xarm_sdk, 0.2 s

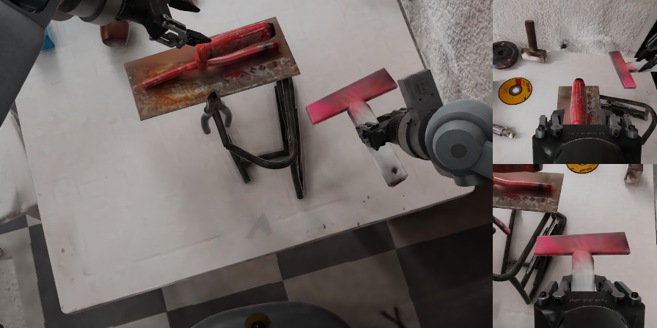R 431 -234 144, 39 15 -91, 27 -96 -5, 36. L 604 23 261, 5 -66 -75, -98 -18 9, 58. Camera 145 25 1151, 24 -4 -97, -16 -99 0
right.set_servo_cartesian([431.5, -234.4, 143.6, -177.0, -24.4, 14.2])
right.set_gripper_position(300)
left.set_servo_cartesian([604.2, 22.5, 261.4, 173.0, -40.8, -75.3])
left.set_gripper_position(482)

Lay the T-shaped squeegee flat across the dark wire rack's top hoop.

right.set_servo_cartesian([427.8, -179.0, 172.8, -175.3, -23.8, 10.6])
right.set_gripper_position(0)
left.set_servo_cartesian([604.3, 22.5, 261.6, 173.0, -40.8, -75.2])
left.set_gripper_position(491)
